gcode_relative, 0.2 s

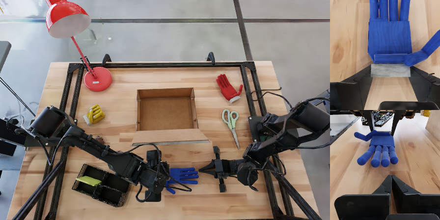R -174 -157 20, -3 90 -44, 100 3 -2, 0. L -193 8 16, -2 -50 -86, -100 2 2, 48. Camera -253 8 834, 40 -2 -92, -2 -100 1

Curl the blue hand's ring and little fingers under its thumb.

T1 G91 G1 X0.2 Y8.6 Z-2.0
T2 G91 G1 X0.0 Y0.0 Z0.0 A0.0 B0.0 C0.0 S6.0
